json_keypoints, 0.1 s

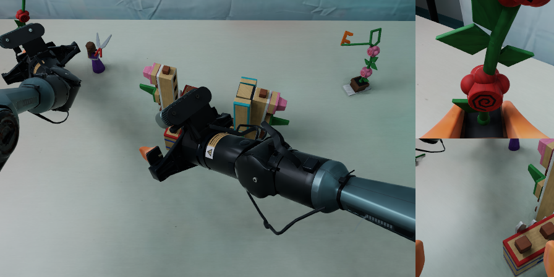R 289 45 165, 52 61 -60, 68 -72 -14, 97. L 556 363 86, 76 52 -39, 56 -83 -1, 31. Camera -11 -3 706, 48 -3 -88, -2 -100 2
{"right": {"points": [226.9, -27.3, 237.6, 249.4, 87.5, 173.2, 329.1, 3.1, 157.2]}, "left": {"points": [464.9, 300.5, 132.4, 570.6, 341.9, 85.9, 542.1, 384.0, 86.4]}}

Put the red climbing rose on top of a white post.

{"right": {"points": [240.1, -43.8, 255.9, 264.2, 70.4, 190.9, 334.4, -20.0, 164.3]}, "left": {"points": [461.0, 272.8, 168.4, 562.6, 319.8, 123.9, 552.7, 337.2, 124.2]}}
